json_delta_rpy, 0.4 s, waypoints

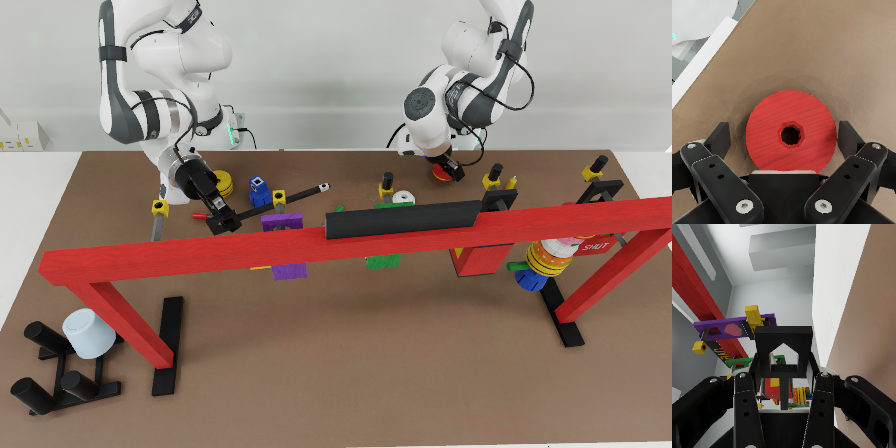R 559 -223 220, 79 61 4, -4 12 -99, 46. L 245 305 21, -27 41 -87, 83 55 0, 88. Camera 1047 -42 876, -58 3 -81, 3 100 2

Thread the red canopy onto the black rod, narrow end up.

{"right": {"position": {"x": -1.9, "y": -9.4, "z": 4.4}, "rotation": {"roll": 0.3, "pitch": 0.2, "yaw": -0.7}, "grip": 0.08}, "left": {"position": {"x": 3.2, "y": 2.8, "z": -5.2}, "rotation": {"roll": 0.6, "pitch": 0.8, "yaw": 0.5}, "grip": 0.54}}
